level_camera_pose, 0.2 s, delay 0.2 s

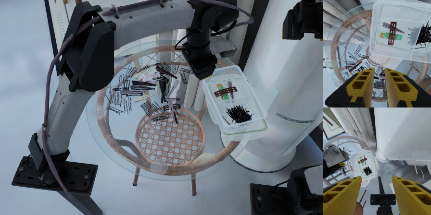R 312 386 439, 7 89 45, 99 -3 -11, 60. L 111 575 502, 16 98 12, 40 4 -92, 20. Camera 695, 0 84 55, 100 0 0
R578597360507589545599497489060 L528644376516598512540504408020

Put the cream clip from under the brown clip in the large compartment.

L511642375512599507538502407020
